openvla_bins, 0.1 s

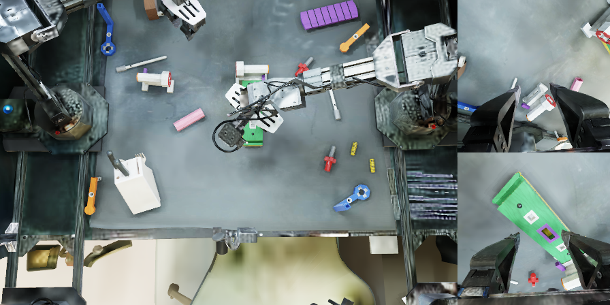R 70 -103 1026, 4 10 99, -77 -63 9, 62. L -118 -315 984, 5 33 94, 65 71 -28, 44. Camera 1039, -1 -18 -98

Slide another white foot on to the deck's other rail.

128 127 127 128 130 142 255 125 131 128 126 125 113 177
